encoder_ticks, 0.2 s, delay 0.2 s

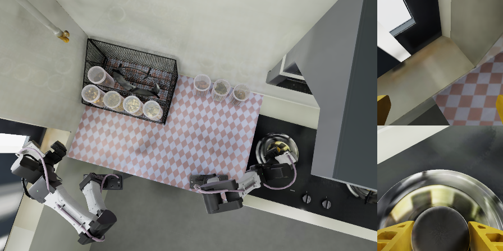R joints -75 82 33 11 -15 -12, 137 -631 70, 44 -67 -59, -83 -55 1, 47. L joints 47 42 51 -55 2 8, 157 441 203, 50 49 -71, 64 -76 -7, 94. Camera 149 -195 1113, 13 2 -99, -1 -100 -2
1192,2977,2425,2168,1882,1910,47,2583,2528,2632,1425,2070,2136,94

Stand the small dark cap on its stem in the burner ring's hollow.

1203,3014,2415,2222,1901,1923,32,2583,2528,2632,1425,2070,2136,94
